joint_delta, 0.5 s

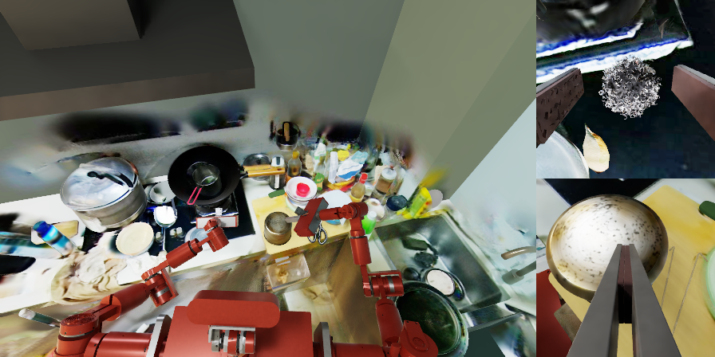R joints 151 -81 -105 -66 56 92 -41, 537 -125 128, 30 64 -71, 90 -43 0, 0. L joints -125 -98 147 -84 7 92 -61, 580 176 44, 59 5 -81, 9 -100 0, 68. Camera -90 -61 1135, 65 2 -76, 4 -100 0

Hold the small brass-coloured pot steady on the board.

R492489520501480505488500 L502501501509503488499499
